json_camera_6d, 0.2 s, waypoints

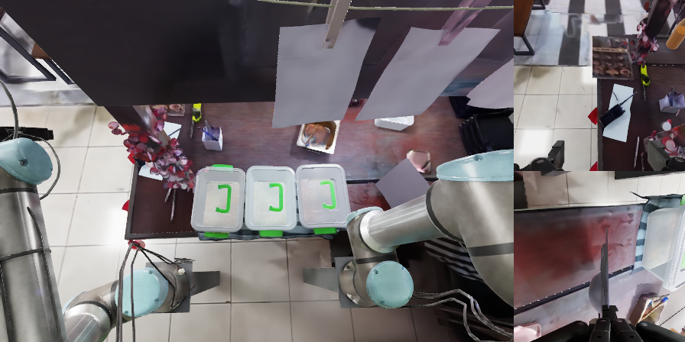R 614 72 919, -51 -9 86, -84 -19 -52, 1. L -542 -86 644, 0 -12 99, 100 -3 0, 88. Camera 1094, 0 -35 -94
{"right": {"position": [0.614, 0.072, 0.919], "rotation": [-0.208, 0.978, -0.016, -0.836, -0.186, -0.516], "gripper": 0.001}, "left": {"position": [-0.542, -0.086, 0.644], "rotation": [-0.030, -0.992, -0.121, 1.000, -0.029, -0.004], "gripper": 0.088}}

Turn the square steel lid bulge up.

{"right": {"position": [0.617, 0.072, 0.901], "rotation": [0.062, 0.998, 0.028, -0.908, 0.068, -0.414], "gripper": 0.000}, "left": {"position": [-0.542, -0.086, 0.644], "rotation": [-0.030, -0.992, -0.121, 1.000, -0.029, -0.004], "gripper": 0.088}}
